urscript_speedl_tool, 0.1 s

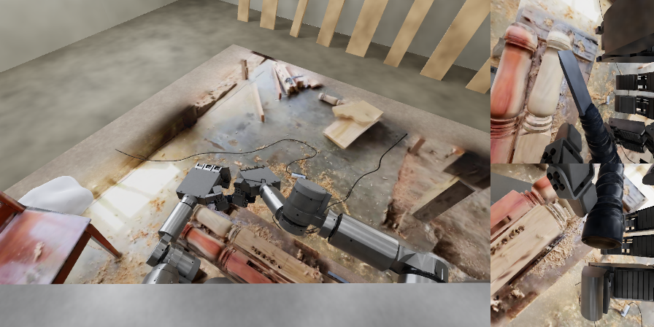R 2 699 380, -24 91 -34, -23 -39 -89, 23, tips -61 -81 123, -70 -117 137, -41 -125 130, -6 -90 64. L -79 682 391, 34 93 -13, -11 18 98, 64, tips -58 75 134, -70 147 128, -48 173 130, -11 105 32. Base. Camera 861, 0 79 61, 100 0 0

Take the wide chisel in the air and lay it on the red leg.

speedl(in_tool([0.000, 0.000, 0.000, 0.00, 0.00, 0.00]), a=5) # right
rq_move(227) # right
set_thumb([0.000, 0.000, 0.000]) # right
set_index([0.000, 0.000, 0.000]) # right
set_middle([0.000, 0.000, 0.000]) # right
set_ring([0.000, 0.000, 0.000]) # right
speedl(in_tool([-0.012, -0.001, 0.099, 0.07, 0.01, 0.05]), a=5) # left
rq_move(141) # left
set_thumb([0.000, 0.000, 0.000]) # left
set_index([0.000, 0.000, 0.000]) # left
set_middle([0.000, 0.000, 0.000]) # left
set_ring([0.000, 0.000, 0.000]) # left
set_base([0.000, 0.000, 0.00])
